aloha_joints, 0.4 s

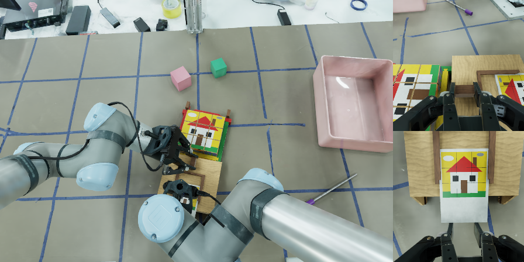R joints 137 -80 123 -134 -90 61, 212 59 70, -1 1 -100, -23 -97 -1, 39. L joints -95 -105 -127 -46 46 102, 395 17 86, -16 -68 -71, -97 23 -1, 33. Camera 177 -20 801, 41 3 -91, -2 -100 -4
[-1.665, -1.832, -2.210, -0.802, 0.805, 1.774, 0.38, 2.399, -1.399, 2.150, -2.334, -1.573, 1.057, 0.45]

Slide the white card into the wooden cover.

[-1.665, -1.832, -2.210, -0.802, 0.805, 1.774, 0.00, 2.388, -1.396, 2.146, -2.333, -1.574, 1.045, 0.45]
